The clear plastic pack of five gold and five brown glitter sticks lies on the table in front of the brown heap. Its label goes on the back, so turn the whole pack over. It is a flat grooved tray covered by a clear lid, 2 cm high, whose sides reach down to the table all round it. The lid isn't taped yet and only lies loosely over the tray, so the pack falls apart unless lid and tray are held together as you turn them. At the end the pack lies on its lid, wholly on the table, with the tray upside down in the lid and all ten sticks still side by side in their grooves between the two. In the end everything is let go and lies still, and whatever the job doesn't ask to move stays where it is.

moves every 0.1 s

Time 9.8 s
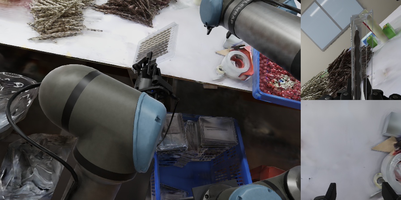C562 R579646400503598518599500485070 L518654378515500599574567489019

L500491500490500440490
L500495500490500440490
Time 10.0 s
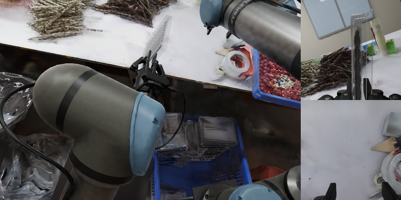C562 R579646400503598518599500485070 L518652378515500599596524486019

L500501500490500439490
L500502500490500439490
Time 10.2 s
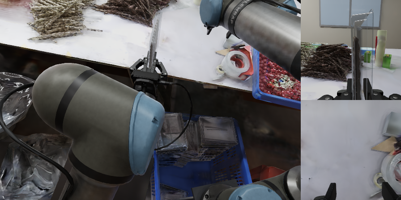C562 R579646400503598517599500485070 L518652378515500599598485485019

L500506500490500440490
L500510500490500440490
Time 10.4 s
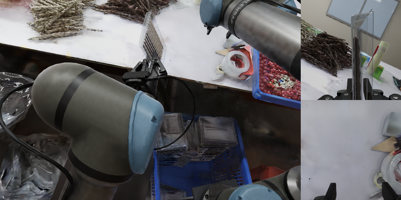C562 R579646400503598517599500485070 L518653378515500599585448488019

L500520500491500441490
L500526500491500442490
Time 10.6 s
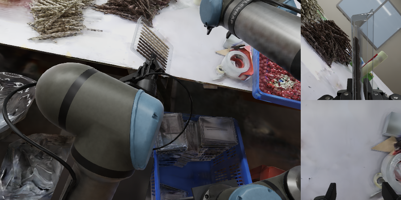C562 R579646400503598517599500485070 L518657378515500599559420491019

L501534500492500448490
L501538500492500454490
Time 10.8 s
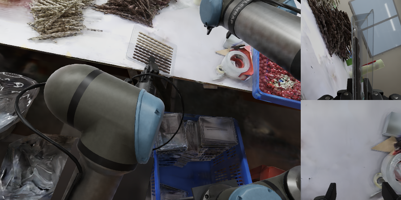C562 R579646400503598517599500485070 L518663378515500599530405495019

L501541500494500466490
L500541500496500475490
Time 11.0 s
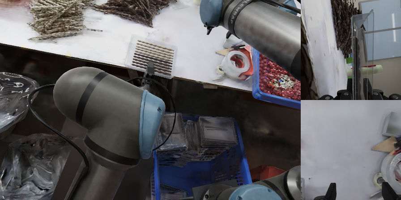C562 R579646400503598517599500485070 L518668378515500599512401498019

L500537500498500487490
L500533500499500493490
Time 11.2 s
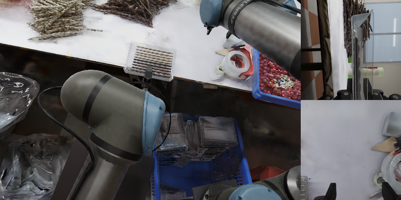C562 R579646400503598517599500485070 L518677378515500599501400500019

L500524500
L500518500
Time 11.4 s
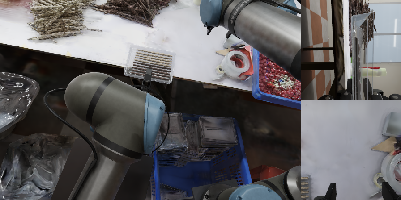C562 R579646400503598517599500485070 L518680378515500599500400500019

L500510500
L500506500
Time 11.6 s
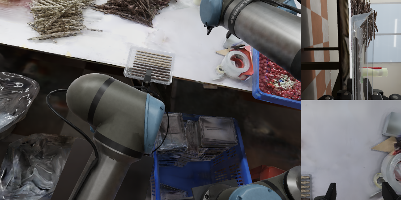C562 R579646400503598517599500485070 L518683378515500599500400500019

L500502500
hold
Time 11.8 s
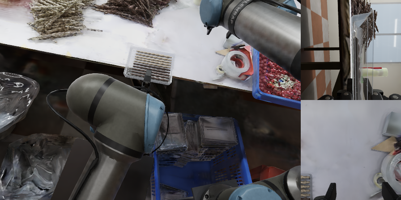C562 R579646400503598517599500485070 L518683378515500599500400500019

hold
hold
L500501499500500500521
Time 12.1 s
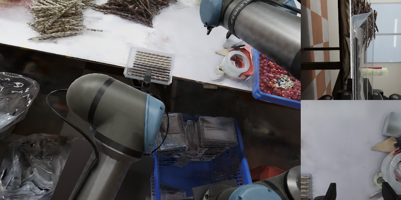C562 R579646400503598517599500485070 L518683378515500599500400500019

L500501499500500500521
L500500494500500500521
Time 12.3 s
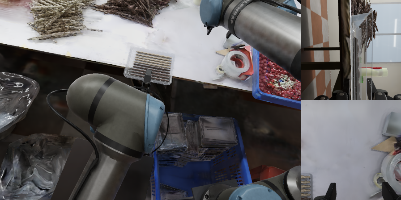C562 R579646400503598517599500485070 L518683378515500599500400500034

L499500489500500500511
L497500478
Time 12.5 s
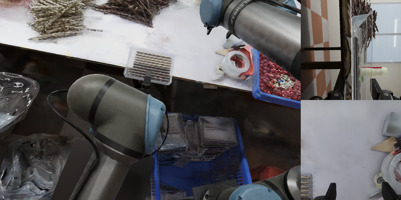C562 R579646400503598517599500485070 L517683376515500599500400500039

L496499472
L496499470
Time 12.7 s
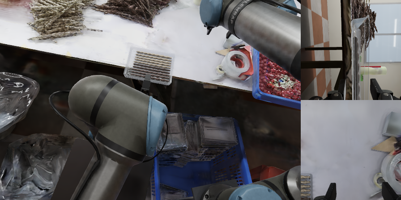C562 R579646400503598517599500485070 L517683370515500599500400500039

L496499473
L498496483495500501500
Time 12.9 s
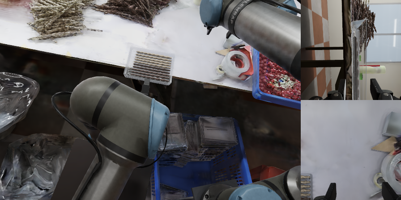C562 R579646400503598517599500485070 L516683366515501599500400501039

L500493491490500502500
L502488499482500503500
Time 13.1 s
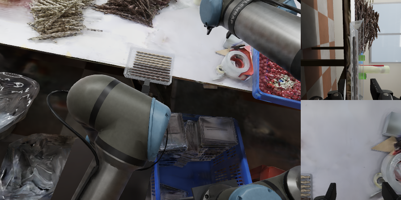C562 R579646400503598517599500485070 L516682365515509599502400508039

L503486501477500503500
L503486503479500503500
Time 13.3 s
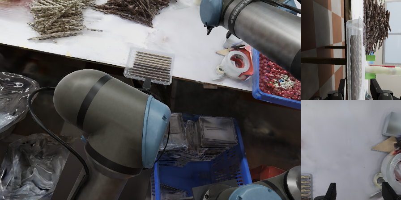C562 R579646400503598517599500485070 L517680365514520597503402519039

L502489504483500502500
L502495507491500502500
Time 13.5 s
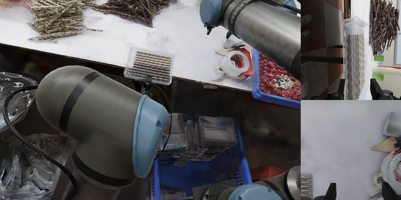C562 R579646400503598517599500485070 L517678366514532594505405532039

L502497510496500501500
L502499515
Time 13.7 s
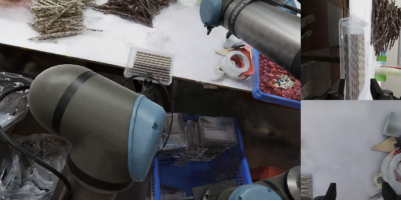C562 R579646400503598517599500485070 L518678368514534593505406534039

L502500517
L504500523
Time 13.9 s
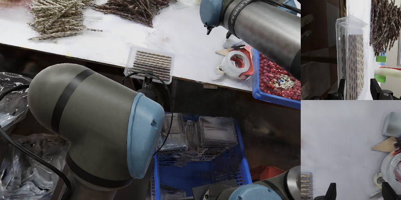C562 R579646400503598517599500485070 L518677371514534593505406534039

L505501527
L505501533
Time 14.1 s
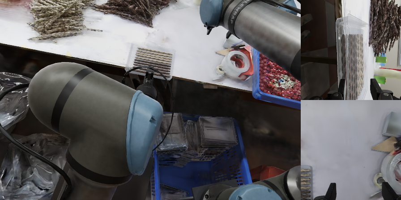C562 R579646400503598517599500485070 L519677377514534593505406534039

L505501535
L505500531
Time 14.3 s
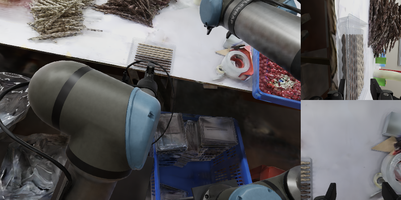C562 R579646400503598517599500485070 L520677383514534593505406534039

L504500525
L502501514
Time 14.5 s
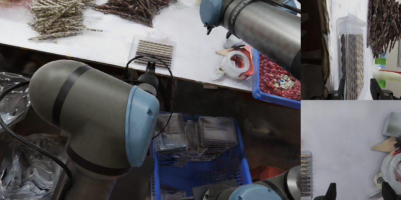C562 R579646400503598517599500485070 L520677386514534593505406534039

L501501509
L500501502
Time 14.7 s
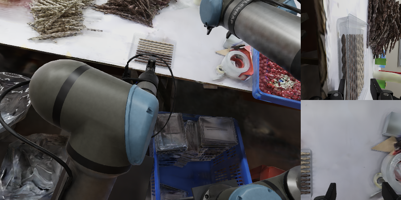C562 R579646400503598517599500485070 L520677388514534593505406534039

hold
hold
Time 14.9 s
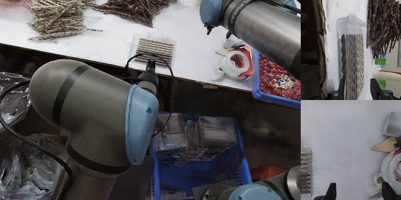C562 R579646400503598517599500485070 L520678388514534593505406534039

hold
L500500497
L499498494
L497493480
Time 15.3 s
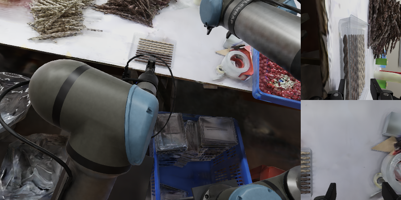C562 R579646400503598517599500485070 L520678388514534593505406534039

L495487469
L495484461
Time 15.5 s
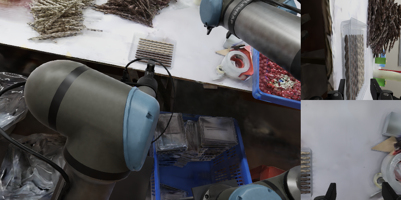C562 R579646400503598517599500485070 L519675381514534593506406534039

L494484461
L497488472
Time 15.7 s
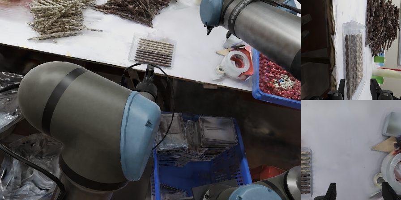C562 R579646400503598517599500485070 L518673375514534593506406534039

L498492483
L500496495
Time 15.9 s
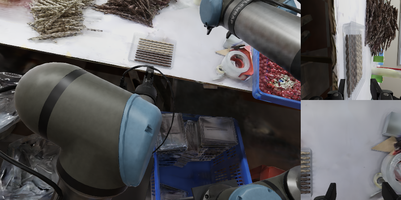C562 R579646400503598517599500485070 L518672372514534593506406534039

L500498497
hold
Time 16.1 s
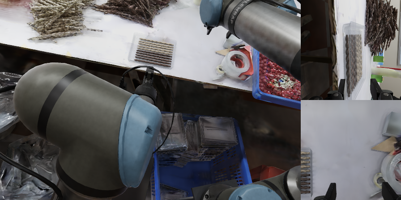C562 R579646400503598517599500485070 L518672371514534593506406534039

hold
hold
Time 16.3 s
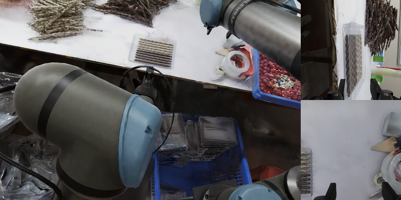C562 R579646400503598517599500485070 L518672371514534593506406534039

hold
hold
